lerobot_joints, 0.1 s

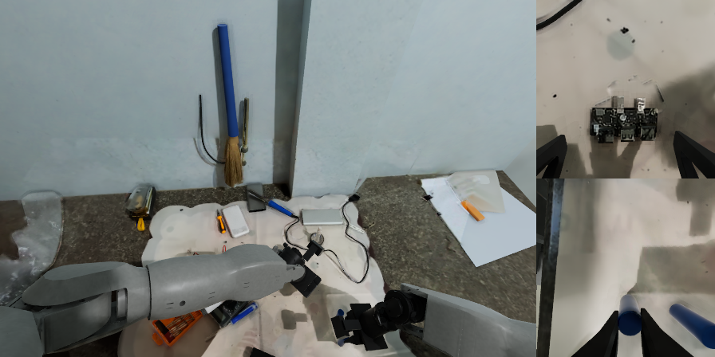R joints -28 -59 75 108 -3 -23 43, 338 -149 62, -7 43 -90, 99 17 0, 17. L joints 51 28 -94 -87 82 43 -28, 507 -41 43, 24 -24 -94, -71 -70 -1, 82. Torso joints -186. Base. Camera 159 60 850, 69 0 -72, 0 -100 0
{"right_j1.pos": -28.3, "right_j2.pos": -59.1, "right_j3.pos": 74.8, "right_j4.pos": 108.2, "right_j5.pos": -2.7, "right_j6.pos": -23.3, "right_j7.pos": 43.2, "right_grip.pos": 19, "left_j1.pos": 50.6, "left_j2.pos": 28.3, "left_j3.pos": -93.6, "left_j4.pos": -87.0, "left_j5.pos": 81.9, "left_j6.pos": 43.0, "left_j7.pos": -27.9, "left_grip.pos": 92, "t1.pos": -186.4, "forward.pos": 0.0, "left.pos": 0.0, "turn_left.pos": 0.0}

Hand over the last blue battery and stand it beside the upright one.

{"right_j1.pos": -28.3, "right_j2.pos": -59.1, "right_j3.pos": 74.8, "right_j4.pos": 108.2, "right_j5.pos": -2.7, "right_j6.pos": -23.3, "right_j7.pos": 43.2, "right_grip.pos": 4, "left_j1.pos": 50.6, "left_j2.pos": 27.8, "left_j3.pos": -93.6, "left_j4.pos": -85.9, "left_j5.pos": 81.4, "left_j6.pos": 42.7, "left_j7.pos": -27.3, "left_grip.pos": 93, "t1.pos": -186.4, "forward.pos": 0.0, "left.pos": 0.0, "turn_left.pos": 0.0}
